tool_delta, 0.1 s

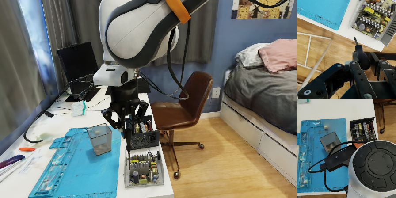R -69 288 418, 0 100 -1, 88 1 48, 21. Camera 535, -1 40 92, 100 2 0

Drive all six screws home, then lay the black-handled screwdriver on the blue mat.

R508501507500501503480
